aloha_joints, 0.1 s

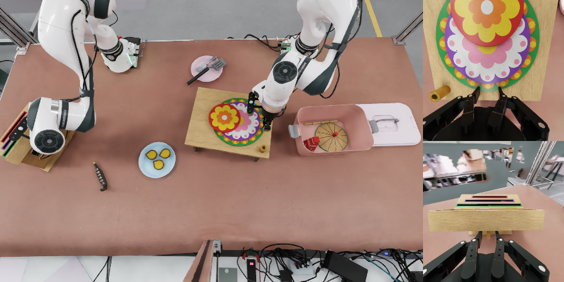R joints 48 35 -56 -106 -15 111 114, 555 -690 225, -28 -67 -68, -92 38 0, 36. L joints -22 8 -10 -125 7 132 64, 473 253 181, 1 4 -100, -98 18 0, 51. Camera 869 35 1046, -34 -2 -94, 0 100 -2
[-0.379, 0.145, -0.169, -2.185, 0.114, 2.312, 1.120, 0.57, 0.844, 0.619, -0.982, -1.844, -0.268, 1.937, 1.988, 0.41]

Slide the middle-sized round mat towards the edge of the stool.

[-0.393, 0.158, -0.161, -2.167, 0.109, 2.304, 1.121, 0.56, 0.844, 0.619, -0.982, -1.844, -0.268, 1.937, 1.988, 0.41]
